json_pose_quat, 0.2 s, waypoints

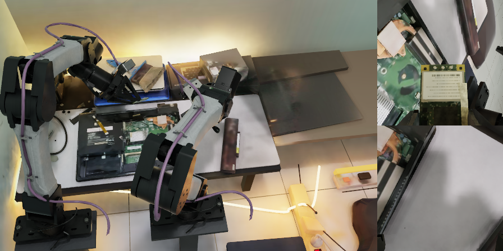R 238 -246 136, 55 13 -83, 45 -88 16, 69. L 312 -59 146, -28 -77 -57, -39 -45 80, 29. Camera -380 -131 952, 58 -8 -81, -12 -99 0
{"right": {"position": [0.238, -0.246, 0.136], "rotation": [0.007, 0.923, 0.248, 0.294], "gripper": 0.069}, "left": {"position": [0.312, -0.059, 0.146], "rotation": [0.464, 0.851, -0.246, -0.029], "gripper": 0.029}}

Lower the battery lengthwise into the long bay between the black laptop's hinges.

{"right": {"position": [0.219, -0.267, 0.125], "rotation": [-0.005, 0.966, 0.166, 0.198], "gripper": 0.070}, "left": {"position": [0.314, -0.049, 0.134], "rotation": [0.420, 0.833, -0.357, 0.049], "gripper": 0.000}}
